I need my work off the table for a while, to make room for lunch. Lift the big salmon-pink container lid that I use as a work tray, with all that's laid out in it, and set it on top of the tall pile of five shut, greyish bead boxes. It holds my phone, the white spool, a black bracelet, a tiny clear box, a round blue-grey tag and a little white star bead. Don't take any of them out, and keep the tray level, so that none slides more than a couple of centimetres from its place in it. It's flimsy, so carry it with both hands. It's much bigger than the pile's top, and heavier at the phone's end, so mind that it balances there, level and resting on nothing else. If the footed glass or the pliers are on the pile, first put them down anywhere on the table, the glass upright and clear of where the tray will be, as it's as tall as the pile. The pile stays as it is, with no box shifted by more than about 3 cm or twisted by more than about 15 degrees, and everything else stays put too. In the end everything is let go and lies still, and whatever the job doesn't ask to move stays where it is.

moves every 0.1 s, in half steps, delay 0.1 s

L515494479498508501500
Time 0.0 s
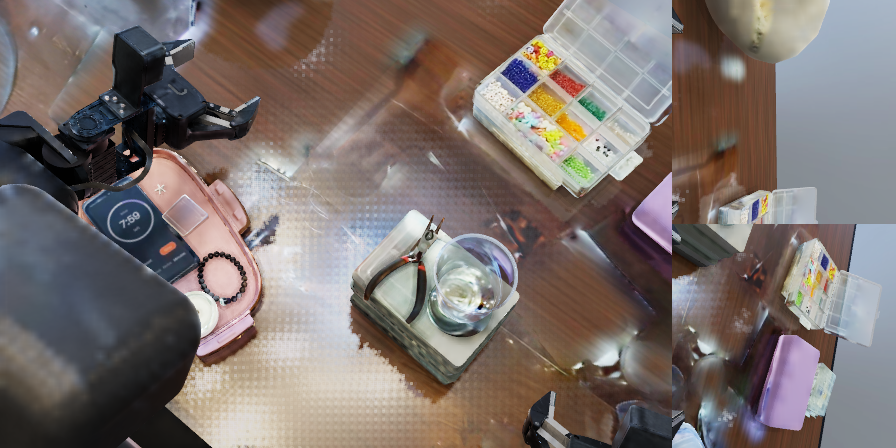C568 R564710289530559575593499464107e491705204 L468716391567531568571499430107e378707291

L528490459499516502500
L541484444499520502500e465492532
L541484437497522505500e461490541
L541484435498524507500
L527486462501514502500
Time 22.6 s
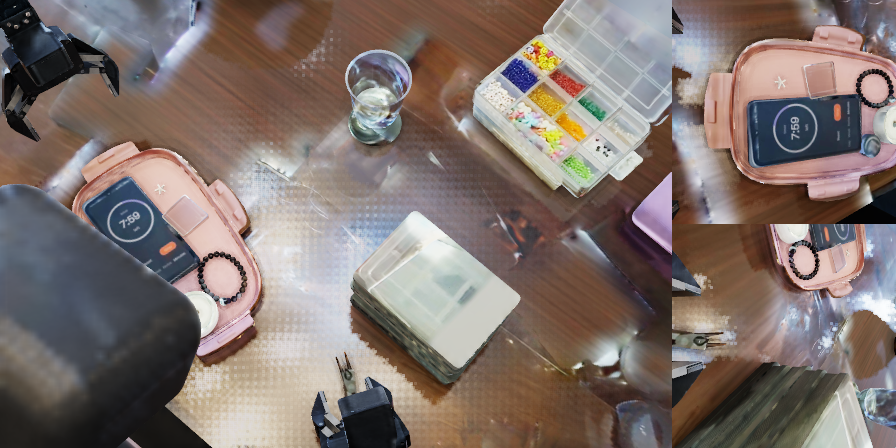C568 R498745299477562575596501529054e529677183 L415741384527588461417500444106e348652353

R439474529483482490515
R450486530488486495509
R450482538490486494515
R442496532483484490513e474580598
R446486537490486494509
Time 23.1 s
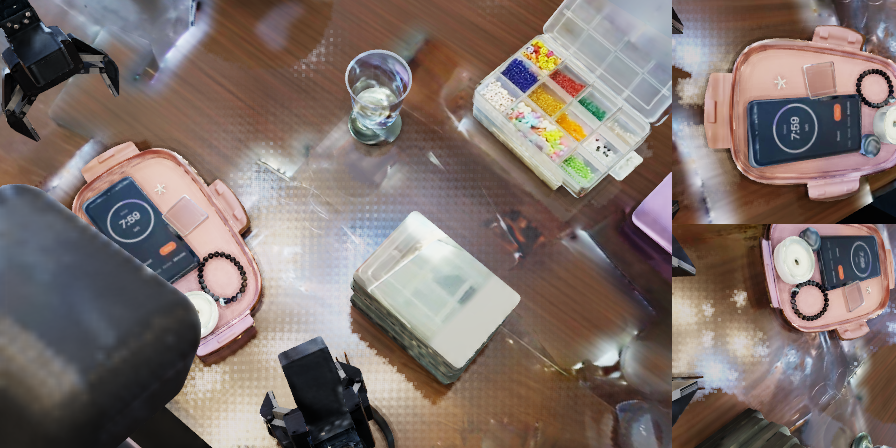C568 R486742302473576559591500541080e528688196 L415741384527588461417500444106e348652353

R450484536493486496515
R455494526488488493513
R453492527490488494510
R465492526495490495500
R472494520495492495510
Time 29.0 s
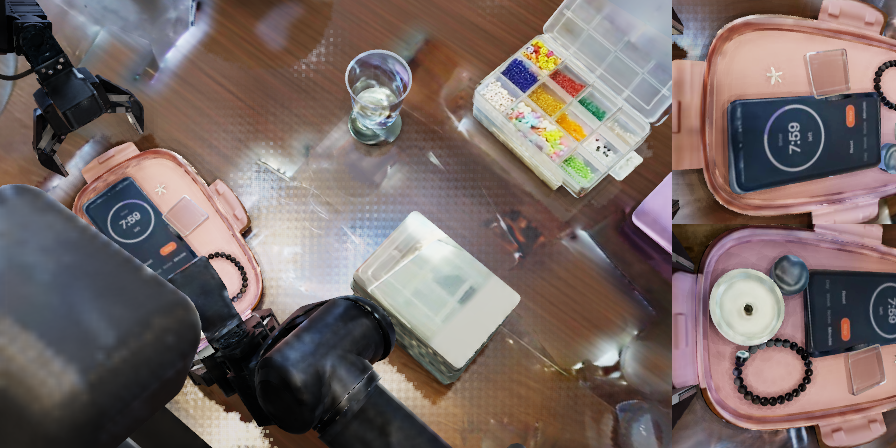C568 R463756317474588539582500557081e532694246 L420756379526588461417500444106e352662353

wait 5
L502504499
L503506497
L503506497
L500504500
L500504500502500499460
L498504501502500499460
L498502499500500500460
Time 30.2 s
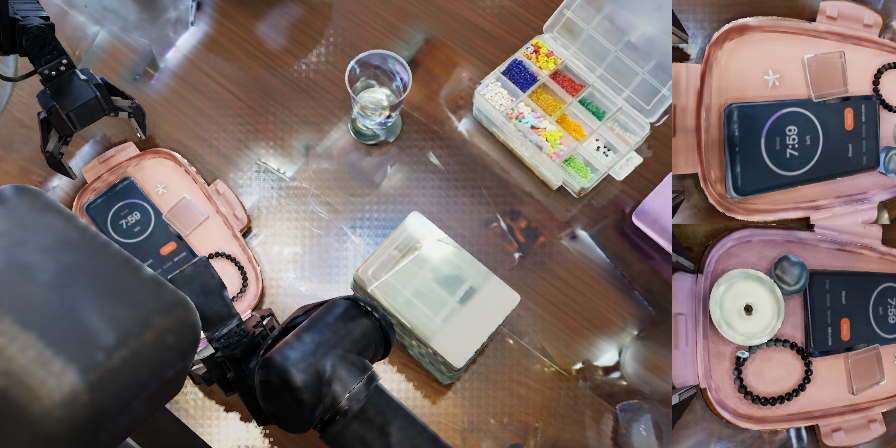C568 R463756317474588539582500557081e532694246 L421756379527588461418500443089e353662353

L498502499500500500475
L498502499500500500475
L498502499500500500475
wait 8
R499480498 L498480499
R499460498 L498458499
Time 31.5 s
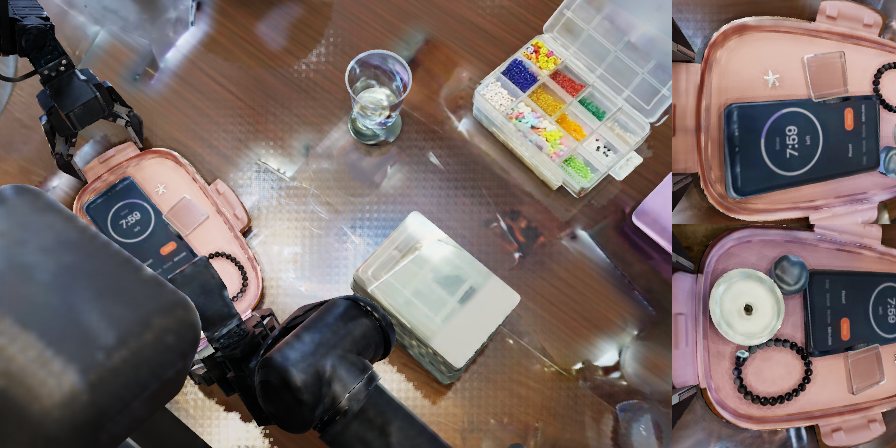C568 R463756317474588539582500557081e533693246 L421756379527588461418500443080e352661353

R509436502 L506434500
R519424501 L515422500
R541422499502498499490e542462510 L534416497502498499490
R555422498502496499490e564444506 L547418491
R572424497503496497490 L560418490503496497490
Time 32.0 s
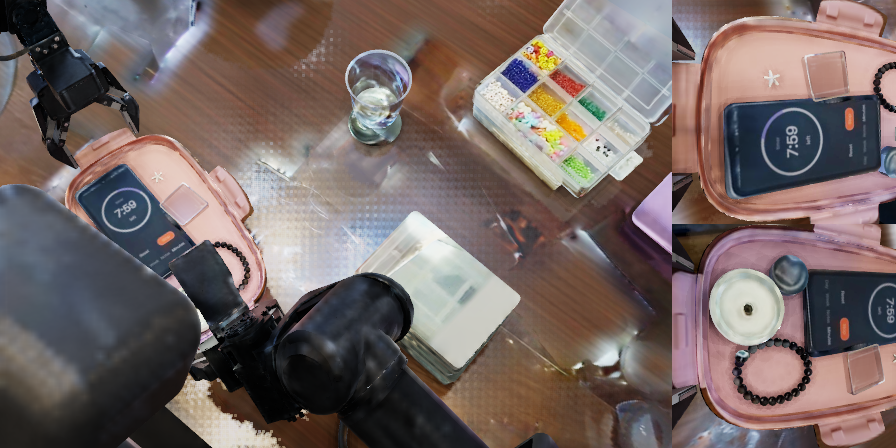C568 R467740315472588537582502558081e536690247 L425740376526588460418498442080e349653354

R573424495503496497490 L561418490
R578432490501496498490 L566426484501496498490
R586440489501496498490e570412467 L574434482
R586460487501496498490e566412453 L573454480501496498490
R586474489503496495490 L574468482503496497490
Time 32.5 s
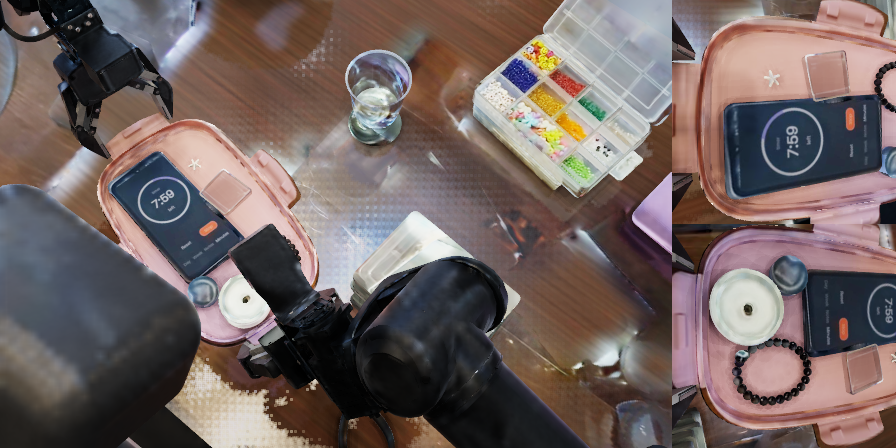C568 R484723312470588536579502561081e551674242 L439724372528588462421498439080e350652355

R571486487 L562478483
R571492485501496498490 L561484482501498498490
R574498484e525442438 L563490479499496498490
R570500481499498496490e520446443 L560494478
R572500483499496496490 L563494479501498498490e545544507
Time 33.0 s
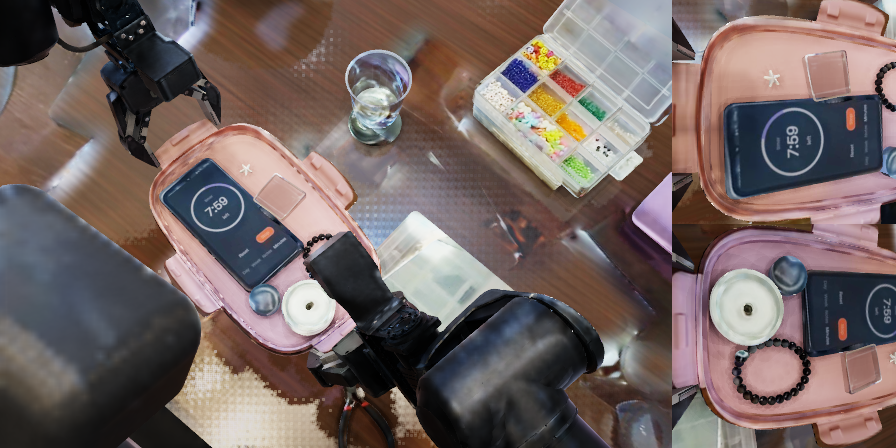C568 R501721310469588536577501564081e559661228 L454721367529588464423499436080e359661358

R576502484 L565492479501496498490
R568502482499498498490 L558492478
R568502482499498498490 L561492480499498498490
R576502482498498499490 L565494479499496498490
R570504483498498499490 L560494478
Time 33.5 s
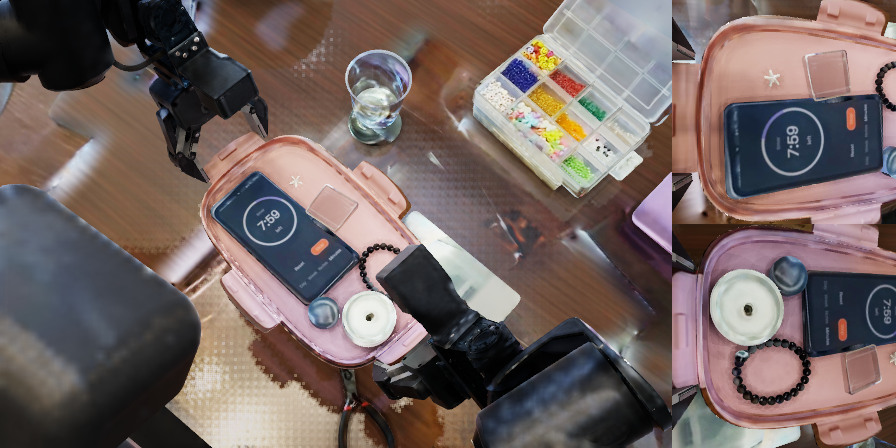C568 R518720307468588535574500567081e560651215 L469721362531588465426500433080e371670360

R570504483499498498490 L561494480500498500490
R574504482499498498490 L565492479500496500490
R568502484 L560494478
R569502486499498498490 L559494480499496498490
R575502486499496498490 L565494479
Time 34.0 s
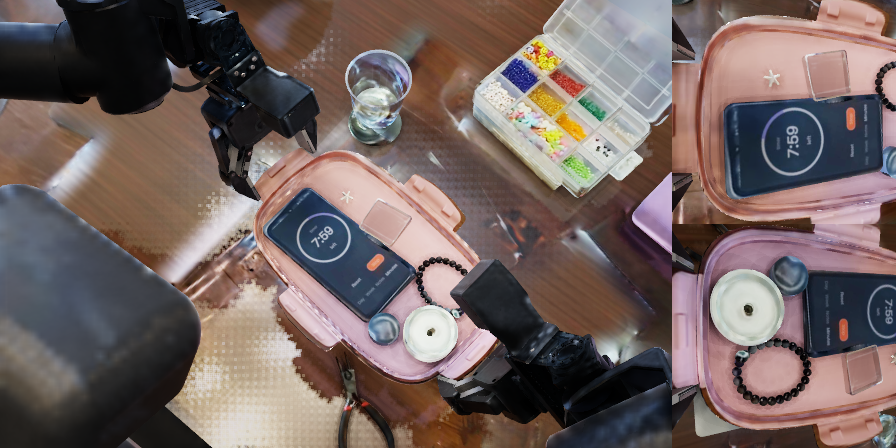C568 R534720303467588534572500570081e559646207 L483721357532588466428500431080e385675362

R571502485 L561494480499496498490
R567502486500498500490 L557494481
R563502487 L554494484500498500490
R555502489499500498490 L548494485
R537504492 L530496490500498500490
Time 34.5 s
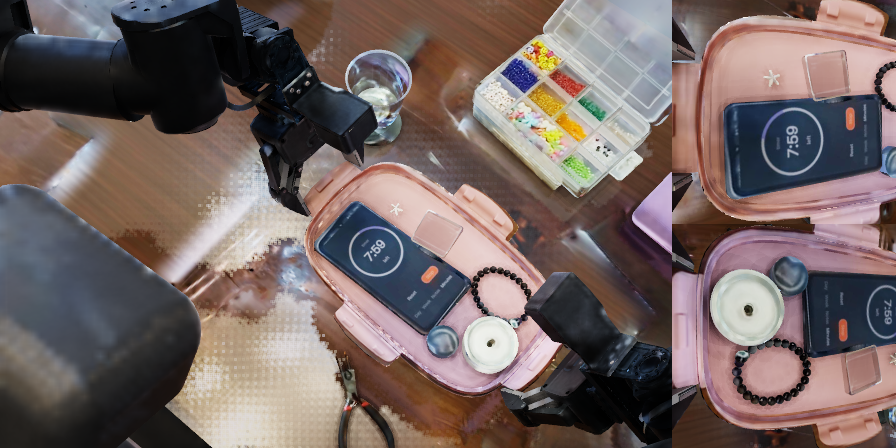C568 R549720300465588533569500572081e558644203 L497721353533588467430500428080e398678361

R529510494499500498490 L523502492
R528514495 L523506492
R525514493 L521508492
R519510495 L515504494
R512512499 L508506498
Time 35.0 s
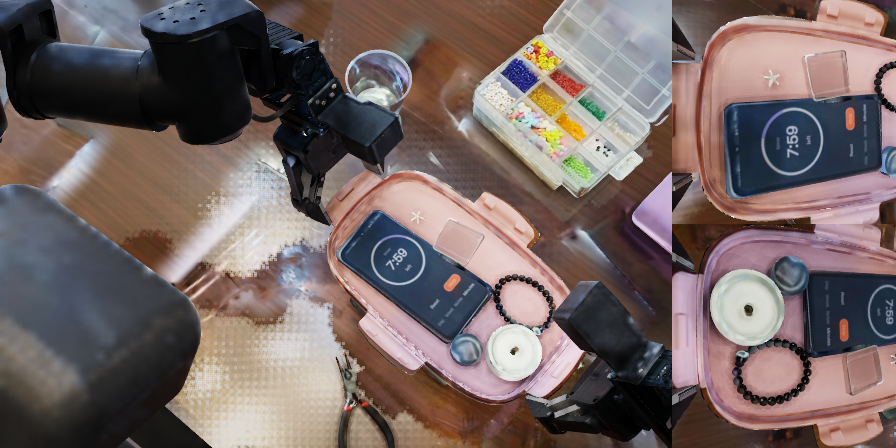C568 R555722299465588532568500573081e558644203 L502723351534588468431500428080e404679360

R508514500 L504508499
R506514498 L501510498
R506514498 L501508498
R506514498 L501508498
R506514498 L501508498
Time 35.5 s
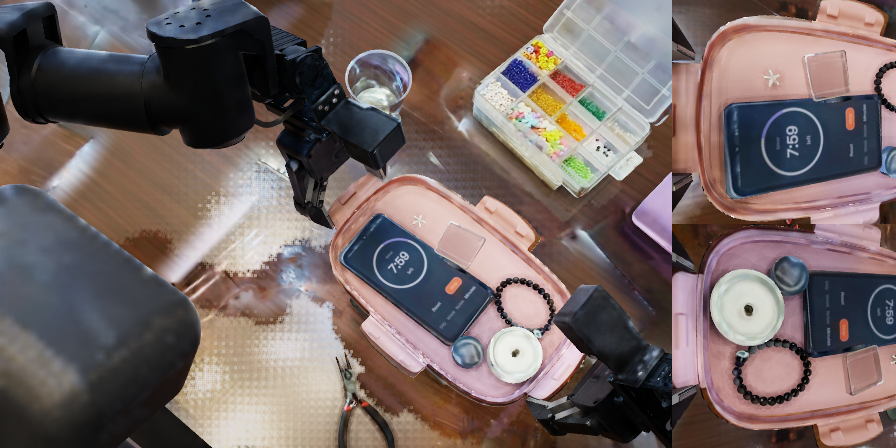C568 R556725299465588533568500573081e558645204 L502725351534588468431500428080e404680360

R506510498 L501506498
R508506498
R508504500e498510499
R508504500e498510499 L504498499
R506504498
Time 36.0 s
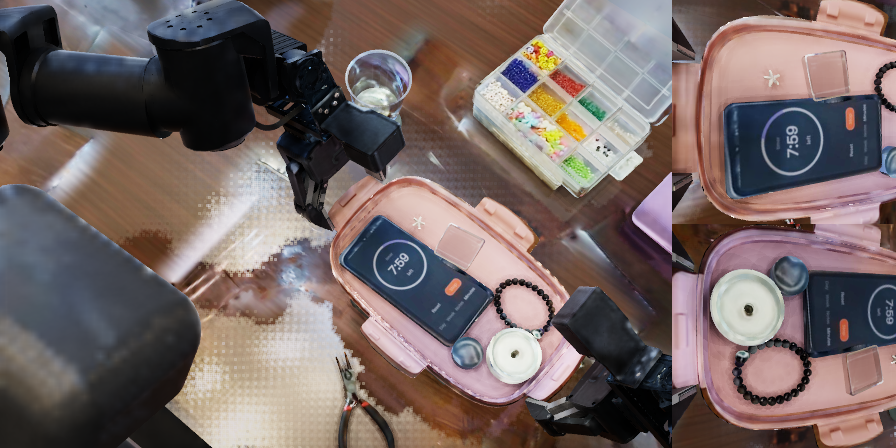C568 R556726299465588533568500573081e558646204 L502727351534588468431500427080e404680359

R505502497
R506500498
R506500498
R504500501
R504500501
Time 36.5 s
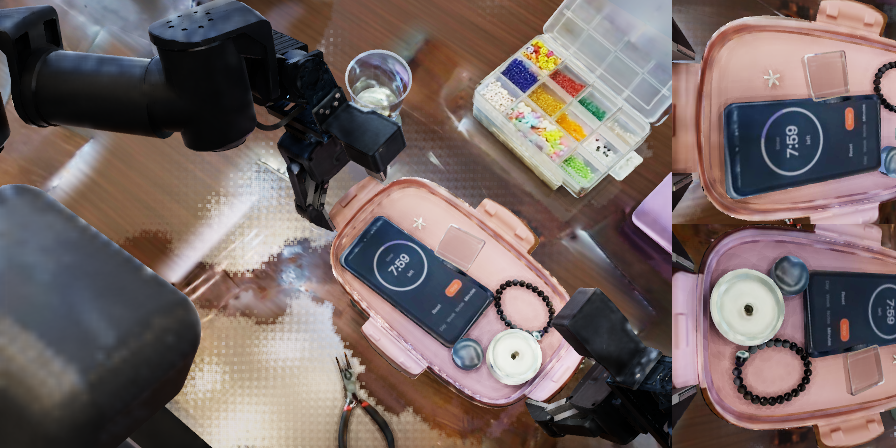C568 R556727299466588532568500573081e558647204 L503727351534588468431500428080e404680359

hold
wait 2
R502502499 L499500498
L499502498
R502502499500500500527 L500502500500498500526
R502502501500498500527 L498502501500498500526
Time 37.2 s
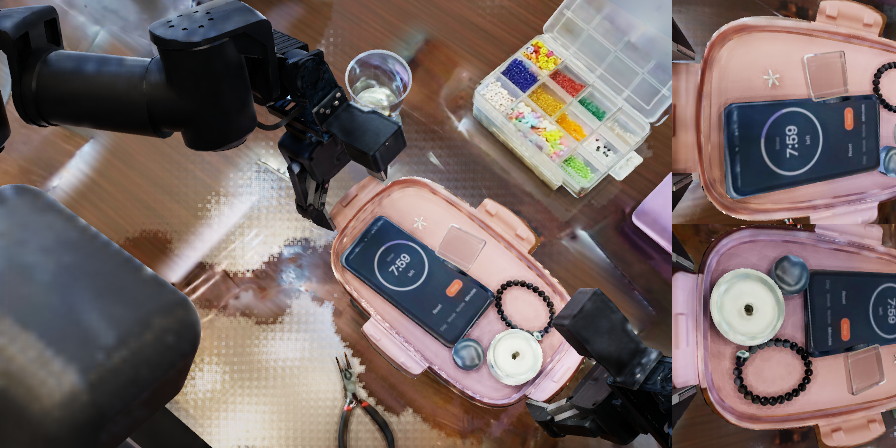C568 R556727299466588533569500572082e558647204 L503727350534588467431500428081e404680359

R498500501498498501523 L498502501502500499523
R488500501499498502508 L499504502502500499507
R490500501 L499504504
R496502499 L499502504
hold
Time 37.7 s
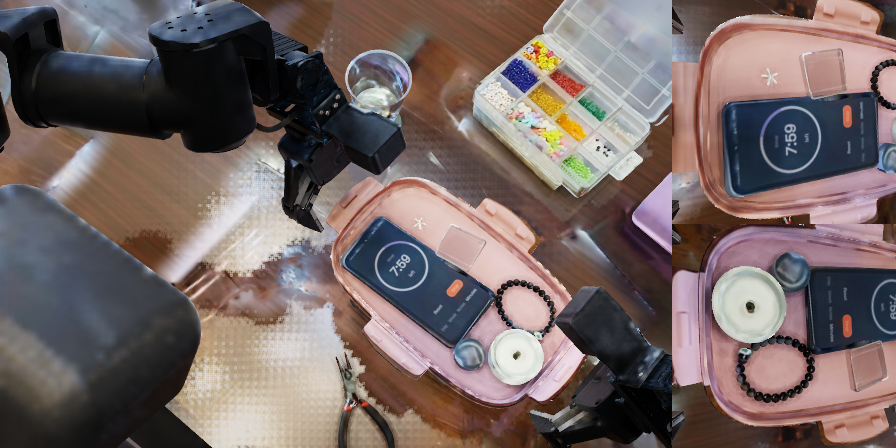C568 R557727299466589532569500572107e558647204 L503726350534588467431500428106e404681359

hold
R508486490 L492486508
R516470483 L482472517
R531450475 L474448528
R538438471 L469436533
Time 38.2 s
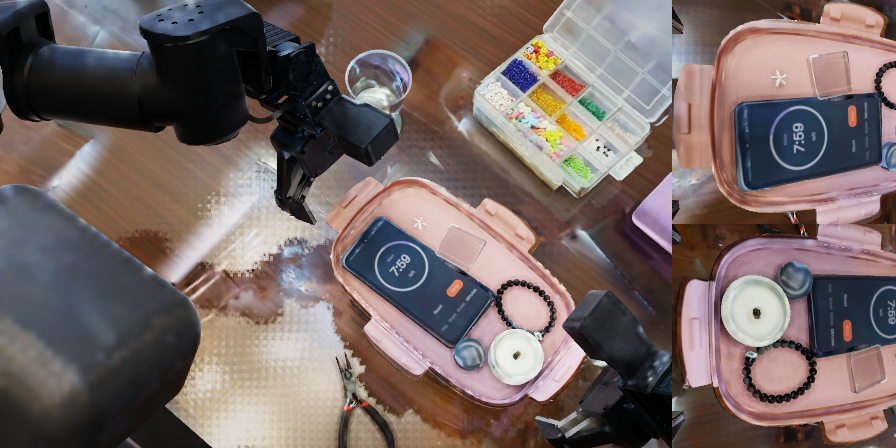C568 R558725297465588531569501573107e558646203 L501725352534589468431500428106e402679360

R538440471 L473438532
R533448477 L476446527
R519470487 L487468514
R512488497 L498484507
R502498499 L501494498
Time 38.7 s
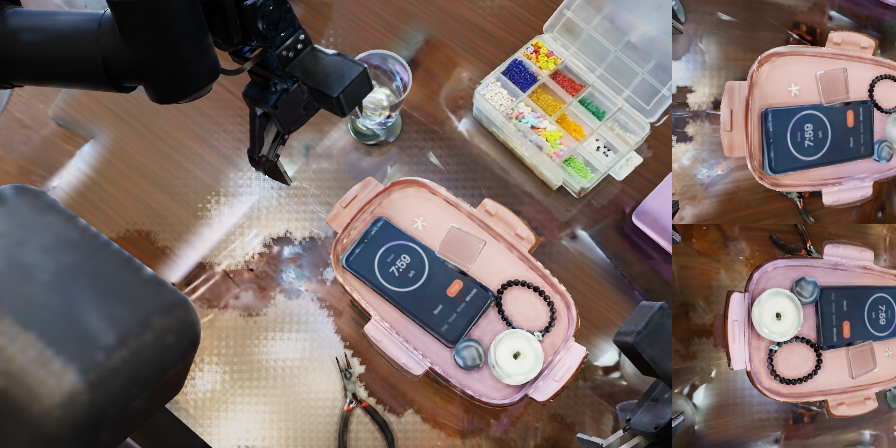C568 R565713291466588532569500573107e556639197 L494713358534589468431500427106e397674364

L501496498
L499496498
L499496498
hold
hold
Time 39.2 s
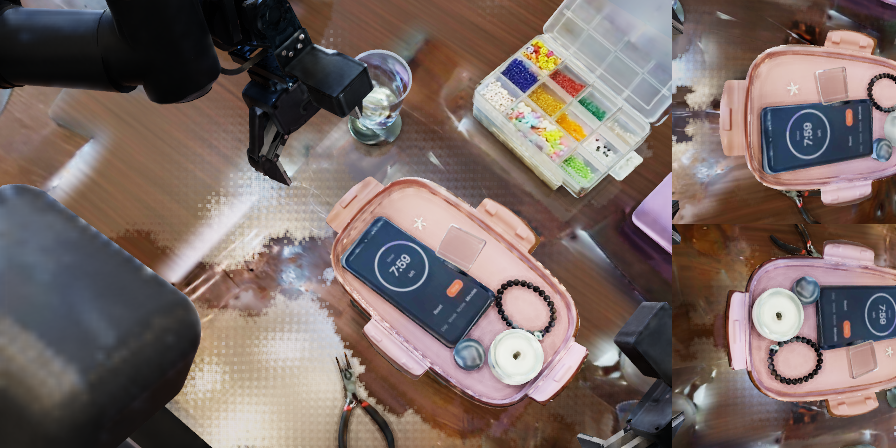C568 R565713291466588532569500573107e556639197 L494713358534588468431500427106e397674364

hold
hold
hold
hold
hold
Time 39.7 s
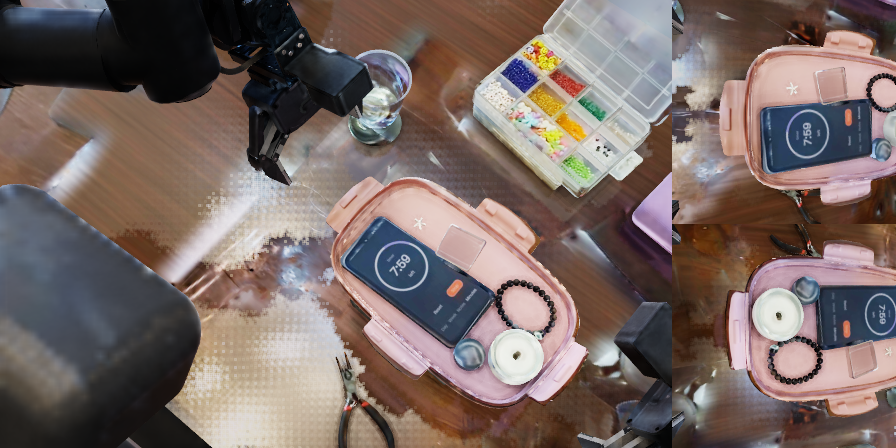C568 R565713291466588532569500573107e556639197 L494713358534588468431500428106e397674364

hold
hold
hold
hold
hold
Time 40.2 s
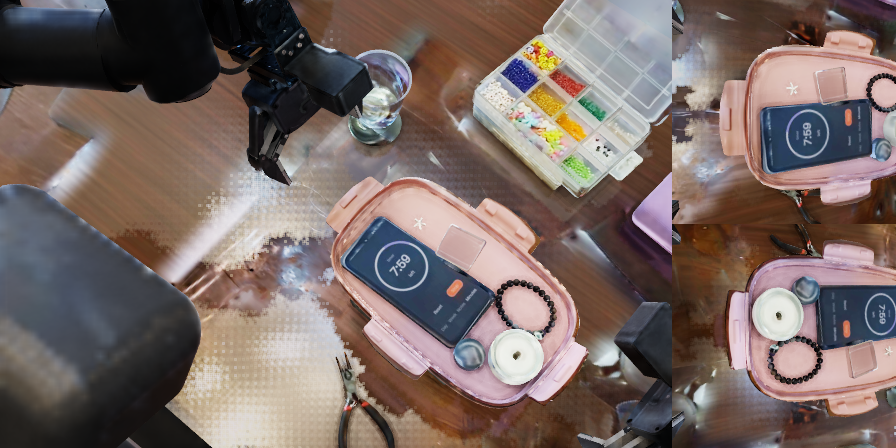C568 R565713291466588532569500573107e556639197 L494713358534588468431500428106e397674364

done
